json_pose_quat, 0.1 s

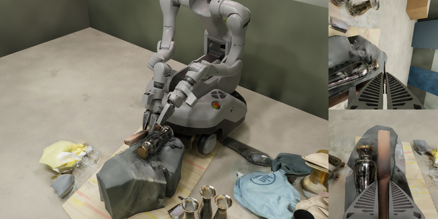R 564 83 343, 48 10 -87, 8 -99 -7, 27. L 579 188 460, 82 -6 -57, 58 11 81, 5. Camera 1588 1107 1470, -62 -55 -56, -66 75 0
{"right": {"position": [0.564, 0.083, 0.343], "rotation": [0.046, -0.966, -0.032, -0.252], "gripper": 0.027}, "left": {"position": [0.579, 0.188, 0.460], "rotation": [0.362, 0.602, 0.650, 0.288], "gripper": 0.005}}

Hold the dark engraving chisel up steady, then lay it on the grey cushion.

{"right": {"position": [0.574, 0.075, 0.340], "rotation": [0.038, -0.966, -0.020, -0.256], "gripper": 0.000}, "left": {"rotation": [0.361, 0.603, 0.651, 0.288], "gripper": 0.002}}
